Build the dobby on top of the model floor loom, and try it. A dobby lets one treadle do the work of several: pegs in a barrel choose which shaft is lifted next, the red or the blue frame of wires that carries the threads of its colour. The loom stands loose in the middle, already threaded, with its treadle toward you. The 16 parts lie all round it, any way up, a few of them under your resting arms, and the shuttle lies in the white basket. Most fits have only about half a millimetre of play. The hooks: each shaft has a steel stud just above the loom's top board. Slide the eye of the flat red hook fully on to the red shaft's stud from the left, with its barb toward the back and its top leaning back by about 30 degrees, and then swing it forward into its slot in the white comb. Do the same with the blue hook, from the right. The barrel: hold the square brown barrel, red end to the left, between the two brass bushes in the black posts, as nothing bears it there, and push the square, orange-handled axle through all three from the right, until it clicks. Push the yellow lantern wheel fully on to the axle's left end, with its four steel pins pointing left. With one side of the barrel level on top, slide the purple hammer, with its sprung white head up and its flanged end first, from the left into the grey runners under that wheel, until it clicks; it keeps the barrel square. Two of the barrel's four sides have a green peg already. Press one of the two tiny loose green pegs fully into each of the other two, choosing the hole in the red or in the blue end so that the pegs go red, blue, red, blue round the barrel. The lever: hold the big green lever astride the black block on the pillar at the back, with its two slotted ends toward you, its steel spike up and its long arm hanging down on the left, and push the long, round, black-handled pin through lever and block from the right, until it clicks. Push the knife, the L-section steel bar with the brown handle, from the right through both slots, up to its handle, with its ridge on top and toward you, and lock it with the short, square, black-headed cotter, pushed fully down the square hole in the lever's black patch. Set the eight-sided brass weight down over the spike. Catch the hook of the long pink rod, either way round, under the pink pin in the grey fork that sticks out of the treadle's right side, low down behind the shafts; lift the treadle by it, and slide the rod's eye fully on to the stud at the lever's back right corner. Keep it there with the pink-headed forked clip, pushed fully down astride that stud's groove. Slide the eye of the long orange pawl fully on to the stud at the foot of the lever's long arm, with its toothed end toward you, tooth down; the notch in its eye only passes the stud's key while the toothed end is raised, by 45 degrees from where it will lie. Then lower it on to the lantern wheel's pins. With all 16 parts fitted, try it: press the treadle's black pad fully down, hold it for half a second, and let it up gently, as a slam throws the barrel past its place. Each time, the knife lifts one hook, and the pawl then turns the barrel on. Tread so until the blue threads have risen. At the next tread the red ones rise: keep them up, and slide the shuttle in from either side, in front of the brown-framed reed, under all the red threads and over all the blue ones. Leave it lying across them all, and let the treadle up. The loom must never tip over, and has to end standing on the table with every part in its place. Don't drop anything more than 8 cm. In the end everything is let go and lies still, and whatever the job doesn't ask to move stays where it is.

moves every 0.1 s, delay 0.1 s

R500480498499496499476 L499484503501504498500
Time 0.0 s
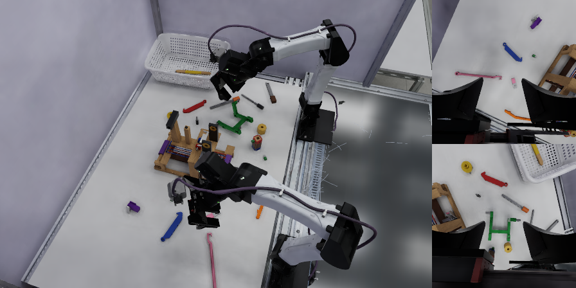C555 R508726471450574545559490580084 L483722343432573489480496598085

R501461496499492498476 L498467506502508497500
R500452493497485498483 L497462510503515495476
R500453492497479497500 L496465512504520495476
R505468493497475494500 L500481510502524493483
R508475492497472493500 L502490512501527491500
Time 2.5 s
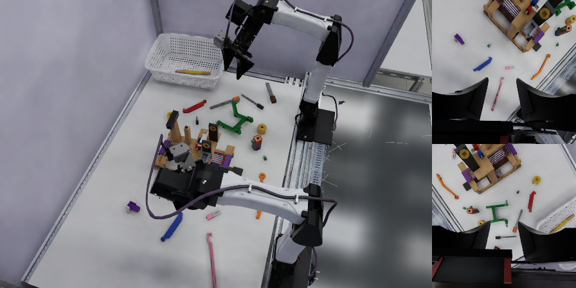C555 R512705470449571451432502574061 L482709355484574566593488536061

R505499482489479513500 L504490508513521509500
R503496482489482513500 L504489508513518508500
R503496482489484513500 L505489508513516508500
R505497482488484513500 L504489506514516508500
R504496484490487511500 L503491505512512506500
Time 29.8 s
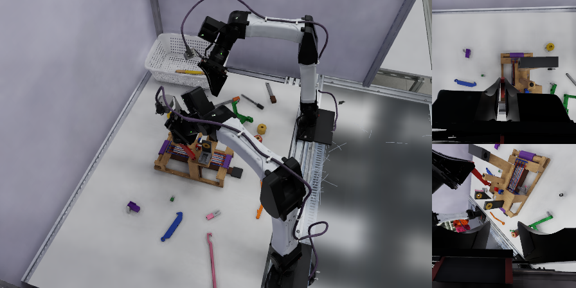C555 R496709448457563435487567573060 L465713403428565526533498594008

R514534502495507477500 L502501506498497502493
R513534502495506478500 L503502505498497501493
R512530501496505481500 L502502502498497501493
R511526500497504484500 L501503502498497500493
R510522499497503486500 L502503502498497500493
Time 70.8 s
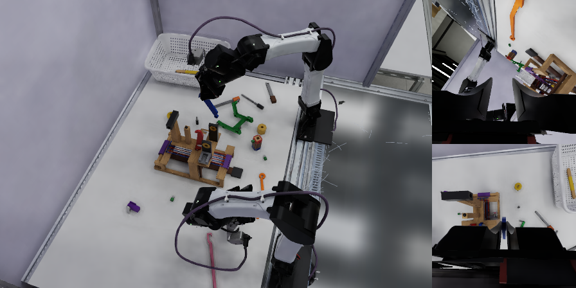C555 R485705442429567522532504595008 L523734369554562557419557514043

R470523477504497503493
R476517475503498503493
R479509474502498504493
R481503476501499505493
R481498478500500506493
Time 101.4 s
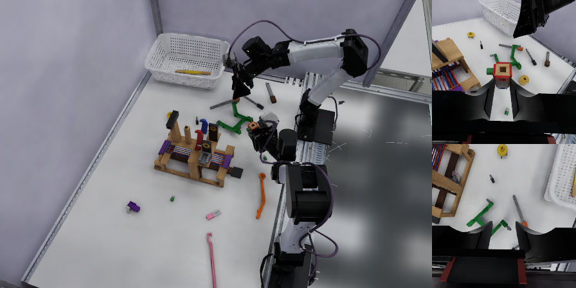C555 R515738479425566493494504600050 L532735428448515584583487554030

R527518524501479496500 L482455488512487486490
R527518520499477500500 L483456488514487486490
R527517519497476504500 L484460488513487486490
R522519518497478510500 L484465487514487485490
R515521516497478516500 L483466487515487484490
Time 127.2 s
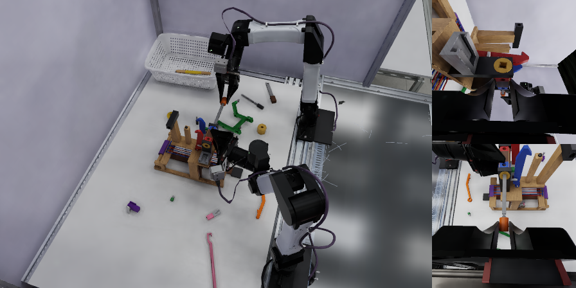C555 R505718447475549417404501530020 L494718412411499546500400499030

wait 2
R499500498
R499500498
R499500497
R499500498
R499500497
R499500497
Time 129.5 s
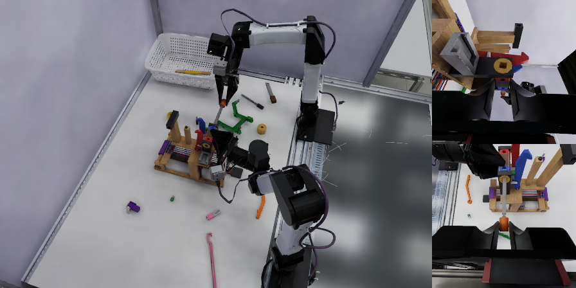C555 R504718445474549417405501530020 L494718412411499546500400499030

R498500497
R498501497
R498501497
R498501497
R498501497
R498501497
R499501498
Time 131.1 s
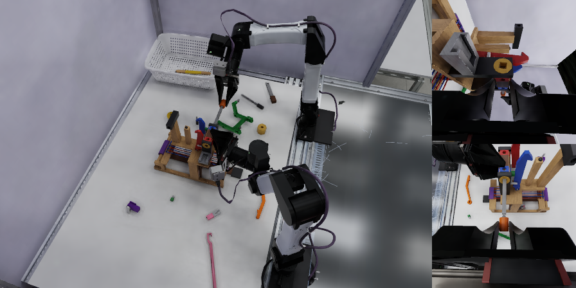C555 R504718443475549417404500530020 L494718412411499545500400499030

R498500494
R500500496
R500500497
R500500497499501498490
R500500497
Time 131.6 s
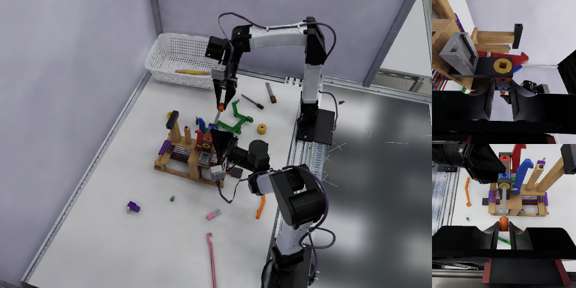C555 R503718440475549416404500528020 L494718412411499545500400499030

R499500497
R499500496
R499500496
R499500496499501497490
R499500496
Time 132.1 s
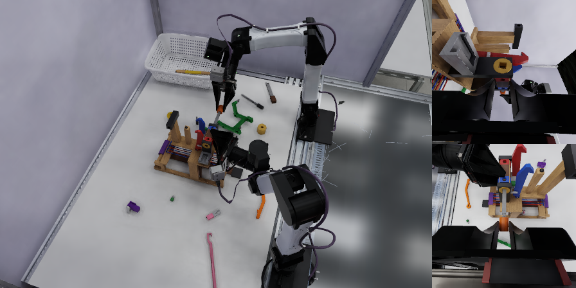C555 R502718437475549416404500528020 L494718412411499545500400499030

R499500497
R499500495
R498500494
R497500492
R496500491
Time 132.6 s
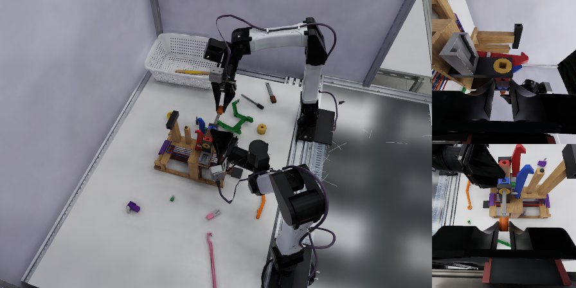C555 R502718436475549417404502529020 L494718412411499545500400499030

R497500492
R498500495
R498500495
R499500496
R499500497
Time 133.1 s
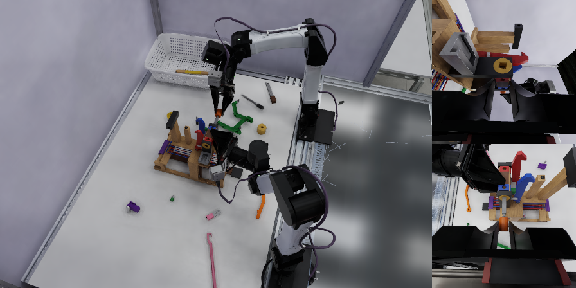C555 R500717432476550417404501529020 L494718412411499545500400499030

R499500498
R499500499
R499500499
R499500498
hold
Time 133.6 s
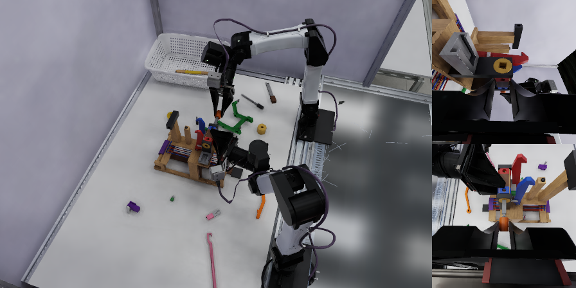C555 R500717431476550417404501529020 L494718412411499545500400499030

R499500499
hold
R499500500
R499500500
R499500499
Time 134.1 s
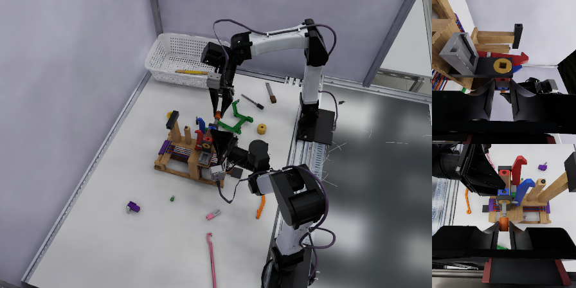C555 R500717430476550417404501529020 L494718412411499545500400499030

hold
R499500500
R499500500
R499500499
hold
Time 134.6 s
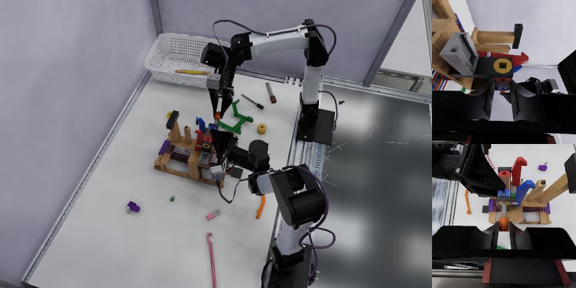C555 R500717429476550417404501529020 L494718412411499545500400499030

R499500499
hold
R499500499
R499500498
R498500498
R498500498
R498500498
R498500498
R498500498
R498500498
R498500498
R498500498
R498500498
R498500498
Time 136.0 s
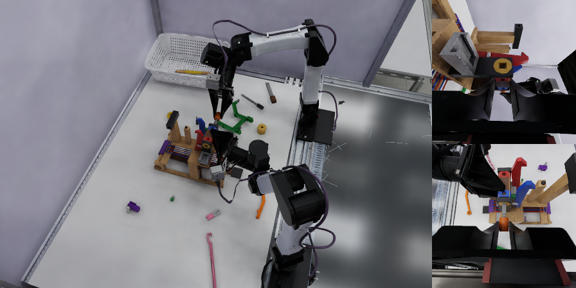C555 R500717429475550417404502530020 L494718412411499545500400499030

R498500498
R498500498
R498500498
R498500498
R498500498 L500500500500500500525
R498500498 L500500500500500500525
R498500498 L500500500500500500524
R500500501
R501500503 L504500498
R501500503 L508500496
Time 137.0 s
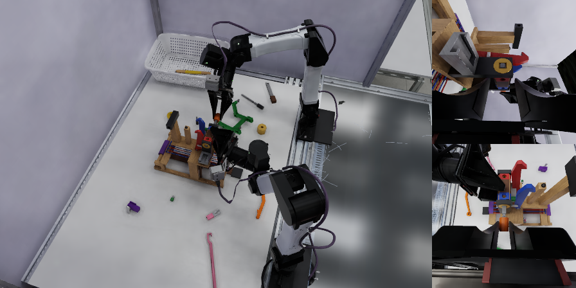C555 R499718428476550417404502529020 L494718412411499545500400499054

R501500503 L511500495
R501500503 L510500495
R501500503 L509500494
R501500502 L506501493
L507501491
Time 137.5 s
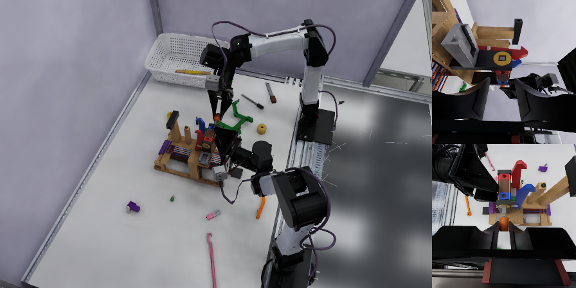C555 R499718428476549417404502529020 L497718412412499547500400499054

L508500492
L506499492
L504499494
L501500494
L500500495
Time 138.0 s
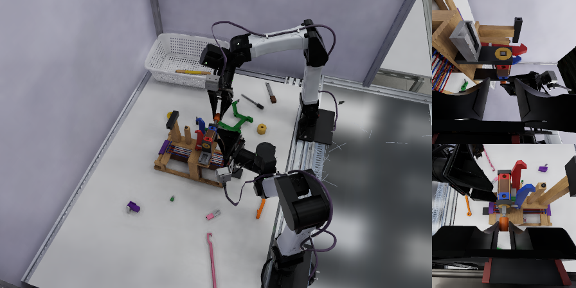C555 R499718428476549416404502529020 L500718410412500547500400499054

L500500496
L500500496
L500499496
L500499497
L500499498
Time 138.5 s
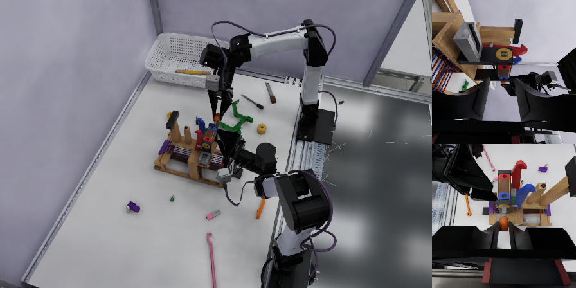C555 R499718428476549416404502529020 L500719410411500546500400500054

hold
hold
hold
hold
R501500499
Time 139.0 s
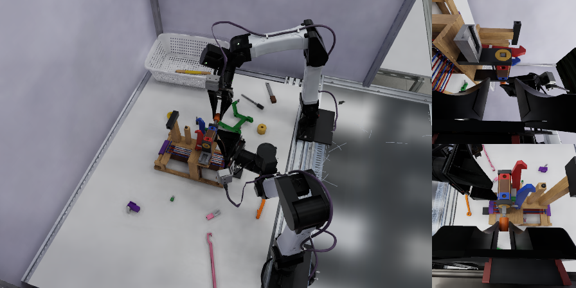C555 R499718428476549416404502529020 L500718409411499545500400499054

R500500497
R499500496
R499500495
R498500495
R498500494
R497500492
R497500491
R496500490
R496500488
R496500487500501499490
R495500486
R495500486
R494500485
R494500485
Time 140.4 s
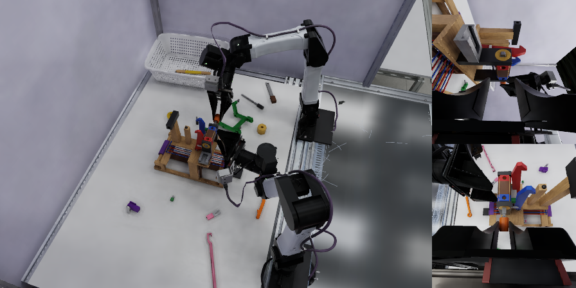C555 R499718427476549416404503529020 L500718409411499545500400499054

R494500485
R500500500
R500500500
hold
hold
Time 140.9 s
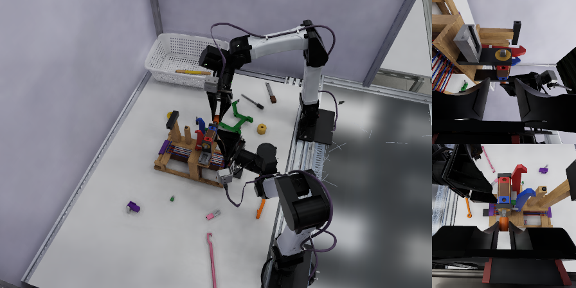C555 R499718426476549416404503529020 L500718409411499545500400499054

R500500498
R500500497
R499500496
R499500495500500499490
R499500493
R498500492
R498500491
R497500490
R497500489
R496500488
R496500487
R496500487
R496500487
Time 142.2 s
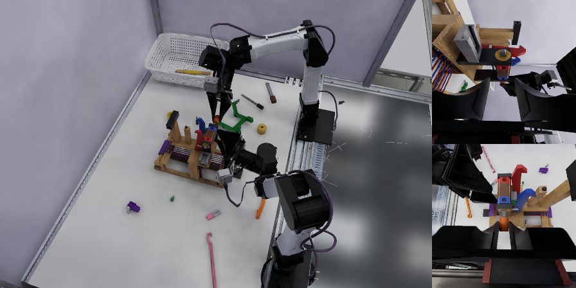C555 R498718425476549416404503529020 L500718409411499545501400499054

R496500487
R496500487
R496500487
R496500487
R496500487
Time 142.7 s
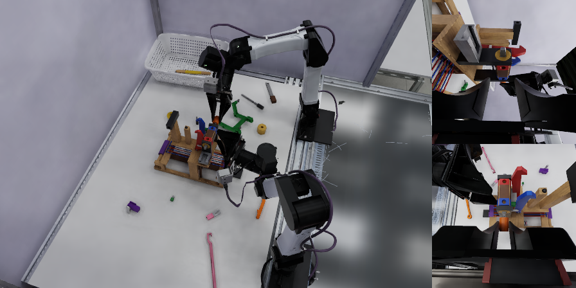C555 R498718425476549416404503529020 L500718409411499545500400499054

R496500487
R496500487
R496500487
R495500487
R496500487
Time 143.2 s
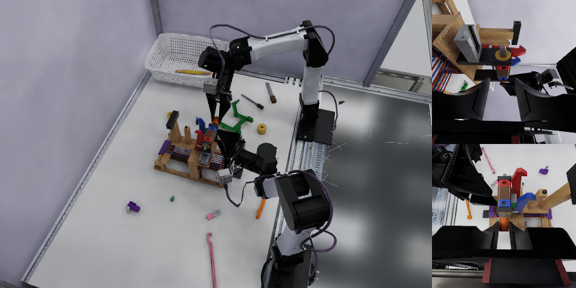C555 R498718424476549416404503529020 L500718409411499545501400499054

R496500488
R496500488
R496500488
R496500488
R497500490
R500500500
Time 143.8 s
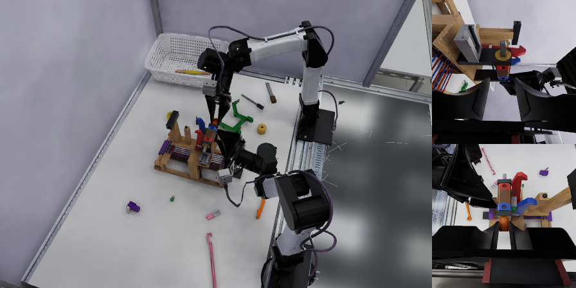C555 R497718422476549416404503529020 L500718409411499545501400499054

R500500500
hold
hold
R500500500500500501490
R500500500501500503490
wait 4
R500500500501500504490
R500500500502500506490
R500500500502500505490
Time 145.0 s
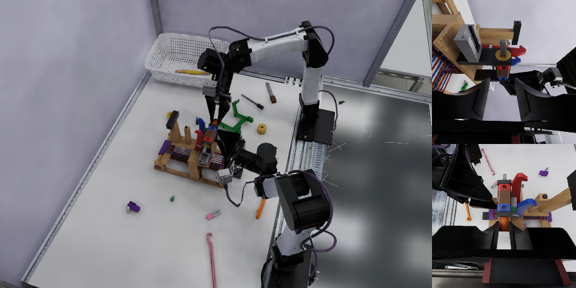C555 R497718421476549416404502529020 L500718409411499545500400499054

R500500500502500504490
hold
hold
L509492494502502499500
L519484489505504499500
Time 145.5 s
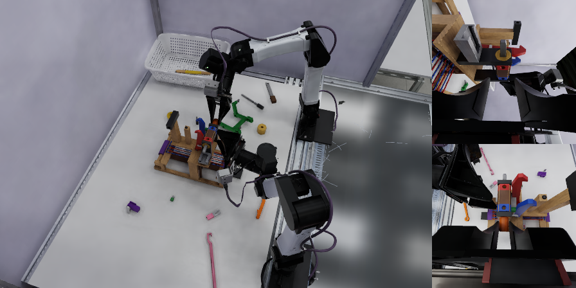C555 R497718421474549417404499529020 L500718409411499545500400499054

L521465481511507498500
L517447476517509498500
L507444464517511495488
L504452457514515494488
L496485457503513490491
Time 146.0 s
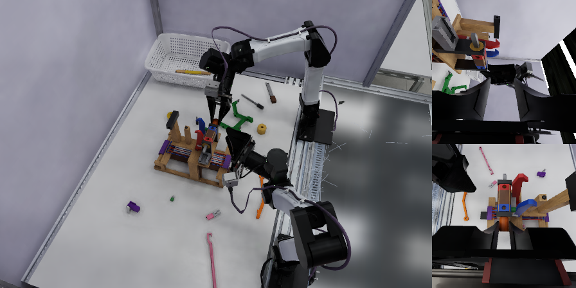C555 R497717421474549417404498529020 L506701399415492552499401483047

L494515464493512487500
L496539480485512485500
L495556487480509482500
L495559488479507481500
L497548490484505484500
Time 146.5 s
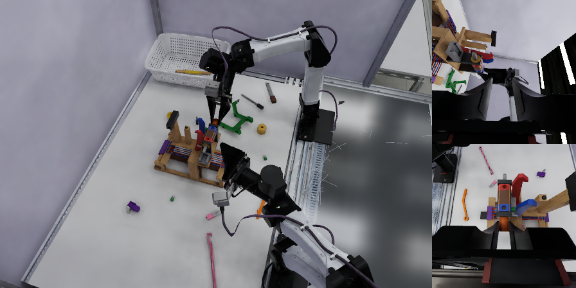C555 R497717421474549417404498529020 L502701384419502558488402487043

L496545487484502484500
L495541485485501484500
L495530488489500487500
L493527485489498487500
L493525485488498487500
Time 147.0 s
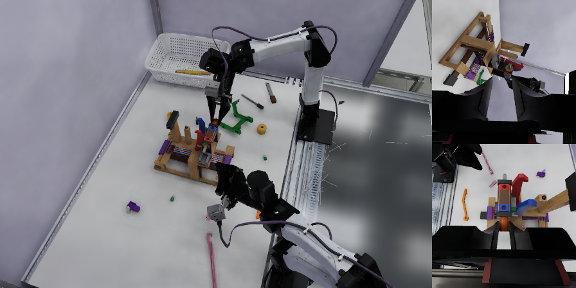C555 R497717421474549417404498529020 L500720378422531555469405510043

L491526482486497485500
L490527480485496484500
L492527480484497483500
L494527480484498483500
L495525480484498482500
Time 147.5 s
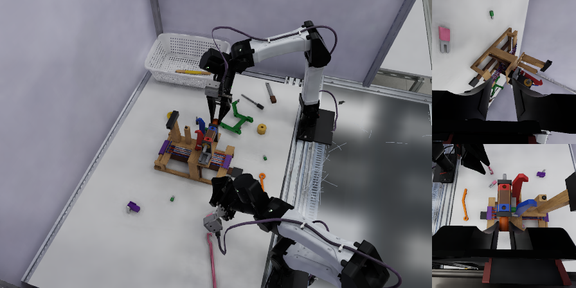C555 R497717421474549417404498529020 L498733370429556543449417525043

L496523480484498481500
L496520481485498481500
L495518481486498480500
L495516482487499479500
L495514483488499479500
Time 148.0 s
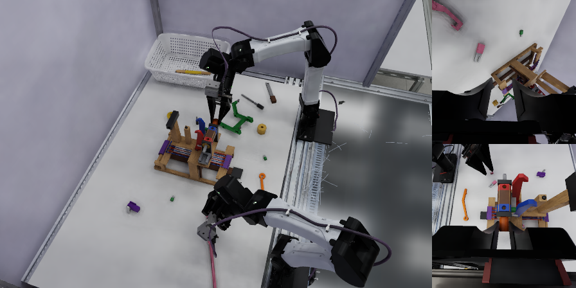C555 R497717421474549417404498529020 L496744363445580526430440538043

L493511486489499478500
L492509487490499477500
L487507490492499476500
L484506491494498475500
L478505496497498474500
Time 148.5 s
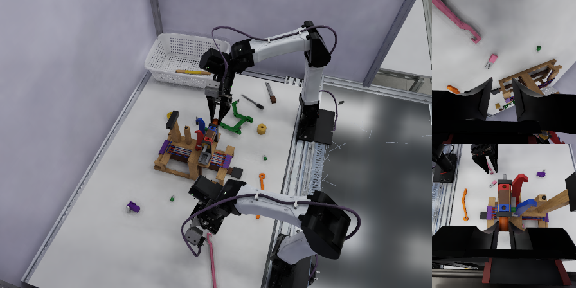C555 R497717421474549417404498529020 L491750359470595513415468542043

L473505499499497474500
L468504504503496476500
L467503507506495479500
L471502508507495481500
L470500510509494484500
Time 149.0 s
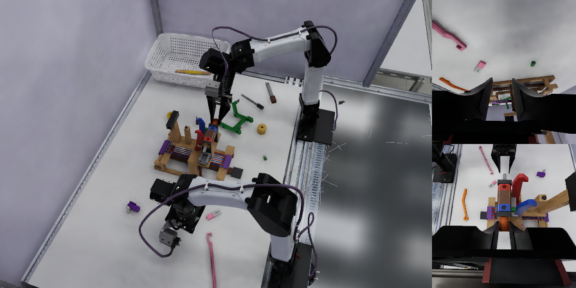C555 R497717421474549417404498529020 L476753360496599512408492538043

L469500512510494487500
L471500511511493489500
L478499509509494491500
L484502509508494492500
L488504509507495494500
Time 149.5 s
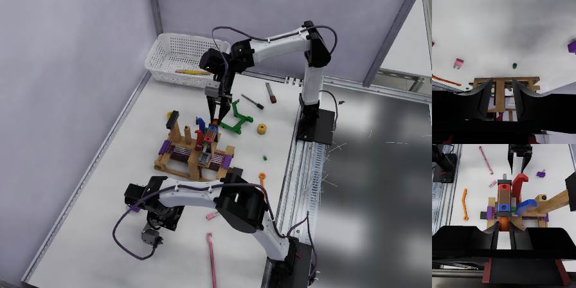C555 R497717421474549417404498529020 L464755365505597522406497533043

L490506509507495495500
L490506507506494495500
L488504507505494497500
L486502506505494498500
L486502506505494499500
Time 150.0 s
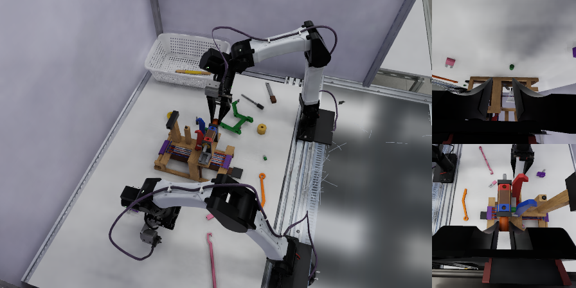C555 R497717421474549417404498529020 L462758368510596527405500532043

L487502506504494498500
L487503505504494498500
L488502504504495498500
L490500503503495499500
L492498501503496499500
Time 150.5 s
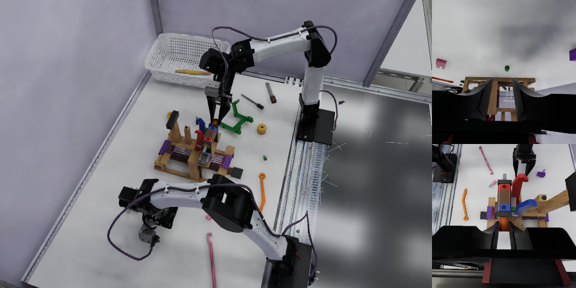C555 R497717421474549417404498529020 L460760370510595530405500530043

L492497501502496499500
L493497500502496499500
L493497500502496499500
L495498499501496498500
L497500498501497498500
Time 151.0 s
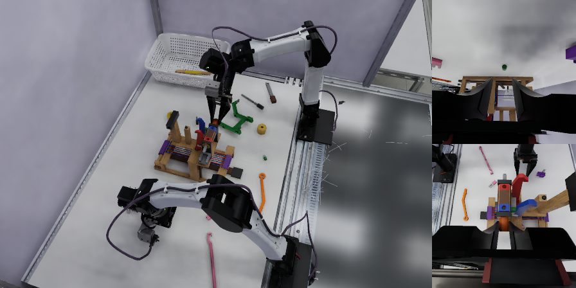C555 R497717421474549417404498529020 L458759371508594532404499529043

L499501498
L502501498
L502500499
L503500500
L503500500
L502500500
L502500500
hold
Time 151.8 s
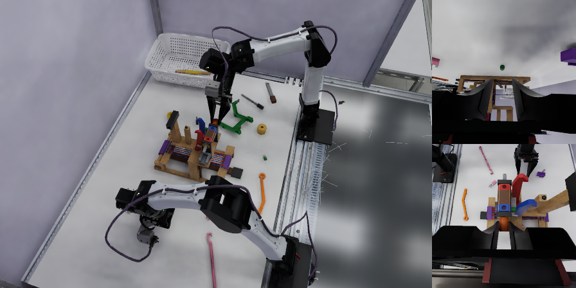C555 R497717421474549417404498529020 L457759371509594533404500526043

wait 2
L501505501500502500500
L501510502
L501515503500503500500
L501518504500503500500
L502517504500503500500
L503515505500503501500
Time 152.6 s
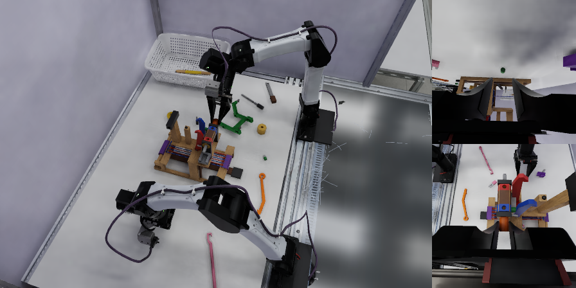C555 R497717421474549417404498529020 L457762370510594533404501526043

L502514505500503501500
L502513505
L502513505
L503513506
L504513506
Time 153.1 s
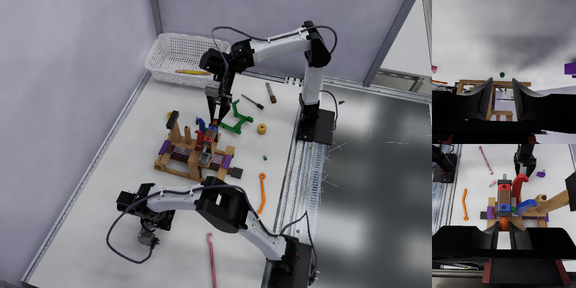C555 R497717421474549417404498529020 L457765371510594533404501526043

L503513506
L504511506
L503509505
L504507505
L504507505
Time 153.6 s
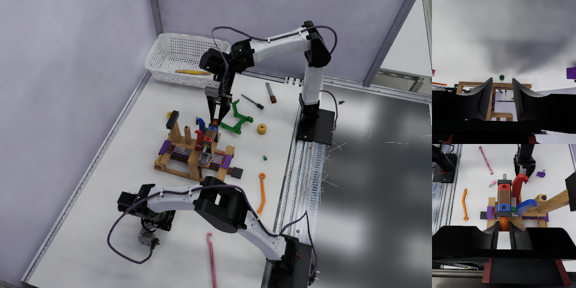C555 R497717421474549417404498529020 L457766371510594533404501527043

L504507505
L503506504
L502504502
hold
hold
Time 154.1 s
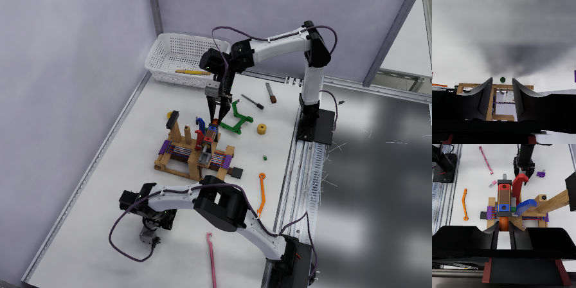C555 R497717421474549417404498529020 L458768372511594532404501528043

hold
L499499499500500501460
L499499499500500500460
L500499499500500500472
L500499499500500500491
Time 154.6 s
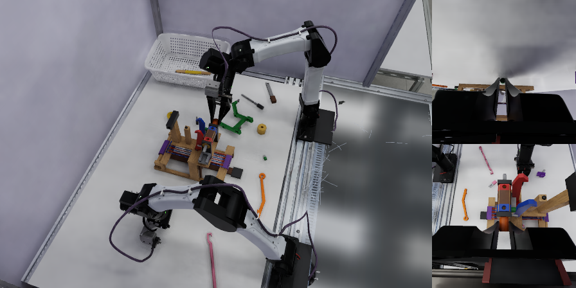C555 R497717421474549417404498529020 L458768372510594533404501528011

L499499499500500500491
L500499499500500500491
L499499500
L499499500
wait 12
L499495499
L498492498
L499486498
L501482497
L503473499499501500491
L505465501499502501491
